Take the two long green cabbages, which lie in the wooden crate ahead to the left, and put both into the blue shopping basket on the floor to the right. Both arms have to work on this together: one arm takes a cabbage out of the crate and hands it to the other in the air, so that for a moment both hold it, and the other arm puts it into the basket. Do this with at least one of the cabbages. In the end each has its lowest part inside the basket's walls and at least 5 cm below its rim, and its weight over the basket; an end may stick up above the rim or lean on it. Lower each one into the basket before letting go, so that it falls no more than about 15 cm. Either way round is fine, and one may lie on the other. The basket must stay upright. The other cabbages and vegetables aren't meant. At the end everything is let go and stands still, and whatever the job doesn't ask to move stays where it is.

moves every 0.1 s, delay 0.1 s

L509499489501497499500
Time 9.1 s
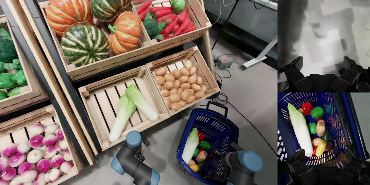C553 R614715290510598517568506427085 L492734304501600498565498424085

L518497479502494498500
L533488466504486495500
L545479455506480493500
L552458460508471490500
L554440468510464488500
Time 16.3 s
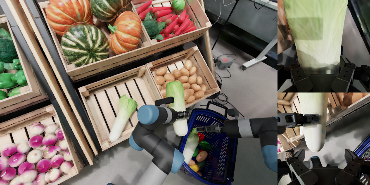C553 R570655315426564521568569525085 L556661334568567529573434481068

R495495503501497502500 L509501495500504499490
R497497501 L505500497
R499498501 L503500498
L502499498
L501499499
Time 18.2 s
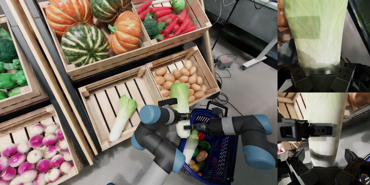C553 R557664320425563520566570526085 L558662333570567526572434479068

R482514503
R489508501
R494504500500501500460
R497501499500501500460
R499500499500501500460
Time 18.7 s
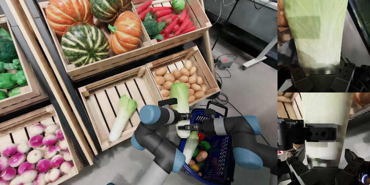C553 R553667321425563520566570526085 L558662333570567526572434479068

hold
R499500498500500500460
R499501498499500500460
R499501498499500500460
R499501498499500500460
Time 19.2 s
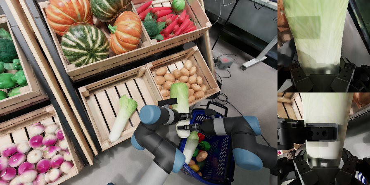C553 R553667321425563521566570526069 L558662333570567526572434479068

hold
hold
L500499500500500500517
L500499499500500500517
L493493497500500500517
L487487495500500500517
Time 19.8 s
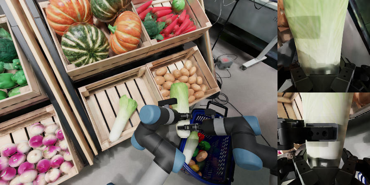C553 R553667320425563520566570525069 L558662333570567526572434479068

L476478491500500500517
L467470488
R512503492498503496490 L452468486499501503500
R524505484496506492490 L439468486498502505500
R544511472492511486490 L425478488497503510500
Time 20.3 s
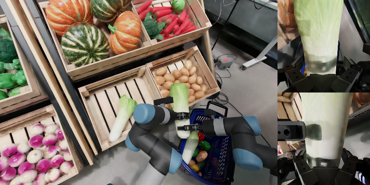C553 R553667319426565520568570524069 L549654330569568526572434479085

R560516462488516480490 L415488491495504514500
R574526454484521474490 L409499493494505517500
R583536449482524470490 L406507495492506519500
R584549451480527466490 L405513497491506520500
R583560453479529464490 L404517498491507521500
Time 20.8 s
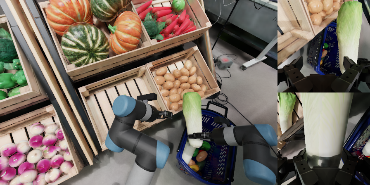C553 R573675307449583521585552500069 L523653328558579519581446479085

R576573460478529463490 L404521498491507521500
R571583467478530463490 L404524498491507521500
R561593475480528464490 L405527498491507521500
R552601482481527466490 L405529498490507522500
R542606487485522471490 L406531499490507522500
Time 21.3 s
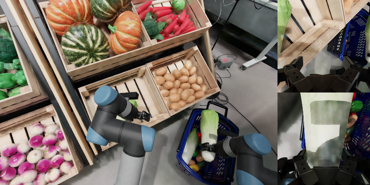C553 R594699296489599508593514465069 L494659328540591508590463477085

R535610491488518476490 L407532499490506522500
R527612493492513484490 L413536499491506520500
R521614495495508489490 L419540499492506519500
R516611496497505494490 L434545498493505516500
R514607496499502497490 L446550497494504513500
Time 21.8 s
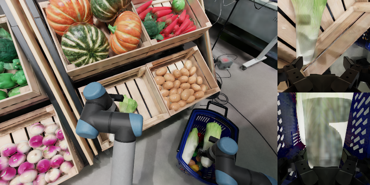C553 R603733294509600498587491451069 L468670328519598498595481474085

R511598497 L463551497495503510500
R511590497 L475550497497502507500
R509578498 L485543496498502504500
R508569498 L492537497
R507555499 L496526497
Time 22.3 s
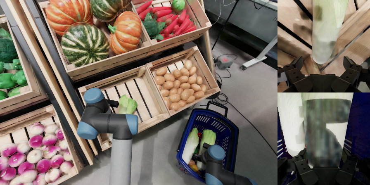C553 R606760293510599497586490451069 L459684327511599493595488473085

R506545499 L498517498
R505531500 L499510498
R503520500 L499505499
R503511500 L500502499
R502506501
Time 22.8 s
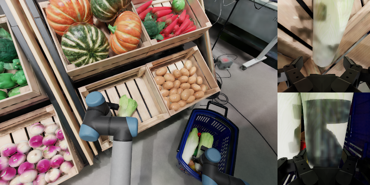C553 R607771292510599498586490451069 L459688327511599493595488472085

R502503501
R502502501
hold
hold
hold
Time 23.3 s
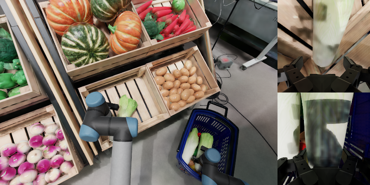C553 R607771292510599498586490451069 L458688327511599493595488472085

hold
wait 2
R499499500500500500516 L501506500
R499498500500500500516 L501513499498500499500
R498488500500500500516 L502520498
R497477501500500500516 L503525498
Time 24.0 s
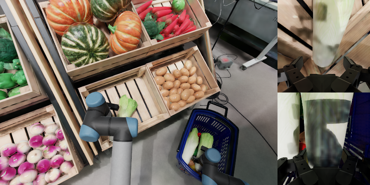C553 R608771292510599497586490451069 L459689327511599492595488472085

R495457502500500500516 L503526497
R493440502 L503527497
R492420503 L503525497
R491405503 L503524498
R498394502 L503522498
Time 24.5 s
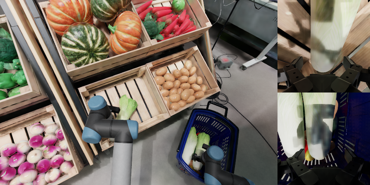C553 R606756293510599497586490451085 L459697326511599491595487472085

R505388502501500501500 L503520498
R523390502501500503500 L503518498
R540394502502501504500 L503516498
R562408504502501505500 L503514499
R579421506502501506500 L502512499
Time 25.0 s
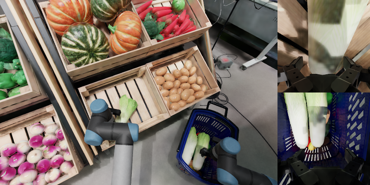C553 R612724294507600497586492450085 L460702325511599491595487472085

R589440508502500506500 L502509499
R594455509502500506500 L501506500
R588470508501500505500 L501503500499500500460
R580480508501500504500 L501501500499500500460
R557488505 L501500500499500500460
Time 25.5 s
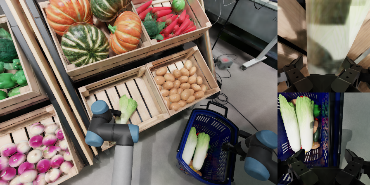C553 R638709297501600499586498450085 L460704325511599491595487472085

R537493503
R520496502 L501501500500500500460
R510498501 L501501501500500500460
R505498501 L501501501500500500460
R502498500
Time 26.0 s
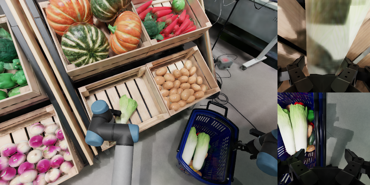C553 R647708298500600499587500450085 L460704325511599491595487472077

hold
hold
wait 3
L500490499
L500479498
L500458496
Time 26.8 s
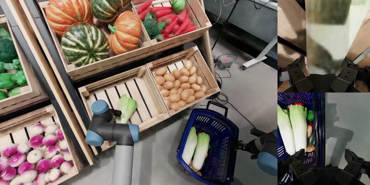C553 R648708298500600499586500450085 L460703325511599491595487472077

L500441495
L507421492
L514407490
L535405486499501500490
L554409483498501500490
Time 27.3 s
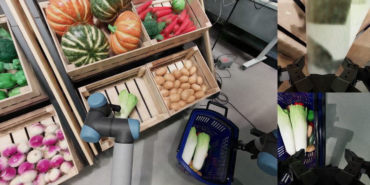C553 R647708298500600499586500450085 L462685324511599490595487472077

L575425479497502501490
L590440475497502501490
L602460473497502501490
L608474471497502501490
L612488470497502501490
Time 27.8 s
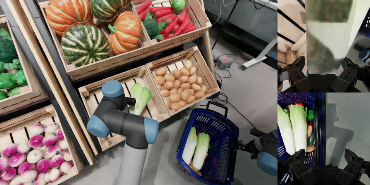C553 R647708298500600499586500450085 L488663318510599487595487471077

L614497469498502501490
L615503468498502501490
L615506468498502501490
L615508468498502501490
L615509468498502501490
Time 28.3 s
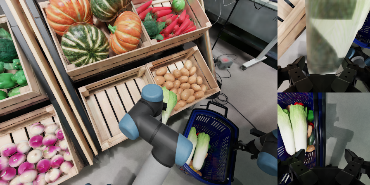C553 R647708298500600499586500450085 L523664310509598485594487469076

L615511469497502501490
L615514469497502502490
L613522471497502502490
L611530473497502501490
L605544477497502501490
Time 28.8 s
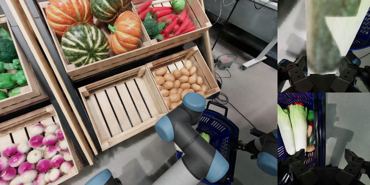C553 R647708298500600499587500450085 L557669301506598481594488468076

L599557481497502501490
L588573486497502501490
L578585490497502501490
L564596495497502501490
L553604499497502501490
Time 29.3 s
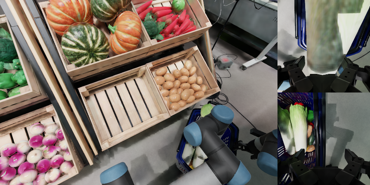C553 R647708298500600499587500450085 L585688297505597478593488466076

L540610501
L531614501
L520613501
L512611500
L506602500
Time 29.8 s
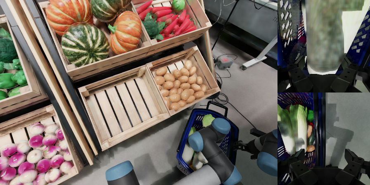C553 R647708298500600499587500450085 L596722297504597476593488465076

L502594499
L500581499
L500571499
L500557499
L500546500
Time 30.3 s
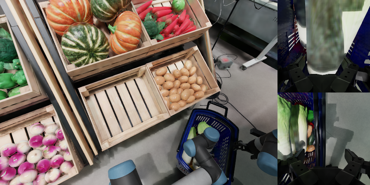C553 R647708298500600499587500450085 L596747297504597476593488465076

L500531500
L499519500
L499510500
L499505500
L500502500
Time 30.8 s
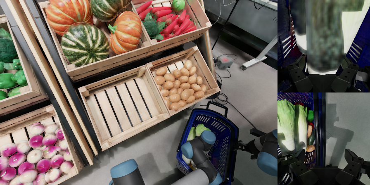C553 R647708298500600499587500450085 L596755297504597476593488465076

hold
hold
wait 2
L500499500500500501514
L500499500500500501509
L500489501500500501509
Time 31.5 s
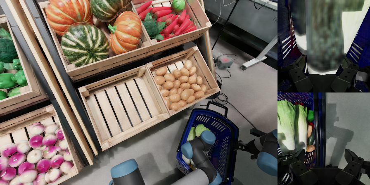C553 R647708298500600499587500450085 L596755297504597476593488465076

L500480502500500500509
L500462503500500500509
L500447505
L499427506
L498411508
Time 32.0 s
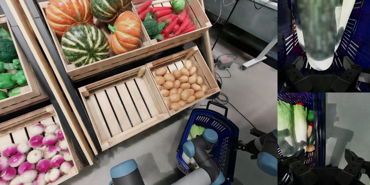C553 R647708298500600499587500450085 L597746298503597476593489465085

L498403508
L497400509
L497409508
L497418507
L497442505
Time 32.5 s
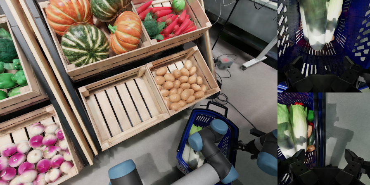C553 R647708298500600499587500450085 L597719300503597476593488465085

L497463504
L498479503
L498490502
L499495502
L499498502
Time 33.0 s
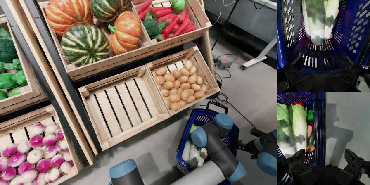C553 R647708298500600499587500450085 L596710300503597476593488465085

hold
hold
hold
hold
hold
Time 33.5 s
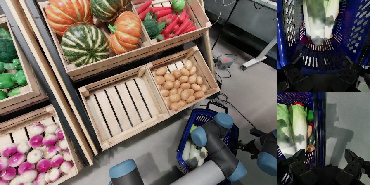C553 R647708298500600499587500450085 L596709301503597476593488465085

hold
hold
hold
hold
hold
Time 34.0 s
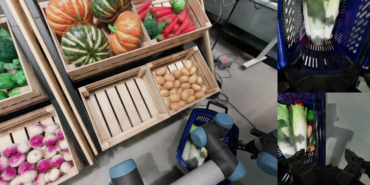C553 R647708298500600499587500450085 L596709301503597476593488465085

hold
hold
hold
hold
hold
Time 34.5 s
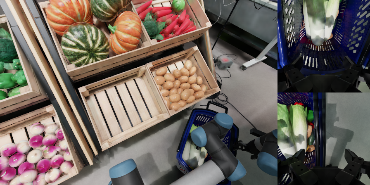C553 R647708298500600499587500450085 L596709301503597476593488465085

done
